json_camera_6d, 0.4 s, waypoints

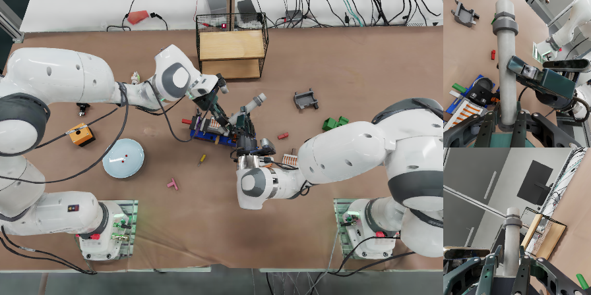R 87 -134 905, -1 -96 28, 45 24 86, 34. L 27 -86 926, 60 61 53, 17 54 -82, 28. Camera 1055, -2 -33 -94
{"right": {"position": [0.087, -0.134, 0.905], "rotation": [0.895, -0.134, -0.426, 0.446, 0.242, 0.862], "gripper": 0.034}, "left": {"position": [0.027, -0.086, 0.926], "rotation": [0.783, -0.581, -0.221, 0.172, 0.544, -0.821], "gripper": 0.028}}

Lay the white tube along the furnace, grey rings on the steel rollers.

{"right": {"position": [0.087, -0.134, 0.905], "rotation": [0.895, -0.127, -0.428, 0.447, 0.246, 0.860], "gripper": 0.048}, "left": {"position": [0.026, -0.086, 0.927], "rotation": [0.783, -0.581, -0.221, 0.172, 0.544, -0.821], "gripper": 0.000}}
